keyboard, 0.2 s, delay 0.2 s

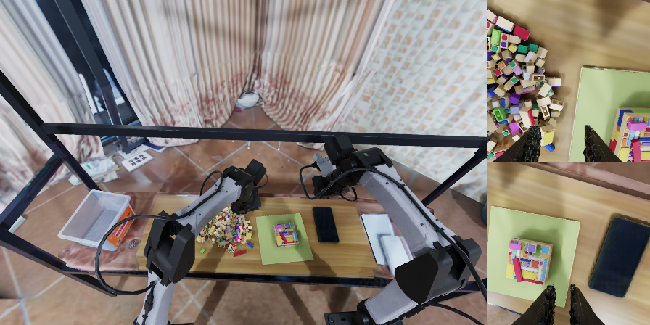R 258 613 413, -16 95 26, 96 9 25, 13. L 22 721 414, 14 97 18, 97 -17 18, 31. Camera 843, 1 74 67, 100 -1 0

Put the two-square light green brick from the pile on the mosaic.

R> a24 f12 w2 k2 q1 x1 L> a29 r7 w1 i1 j1 x1
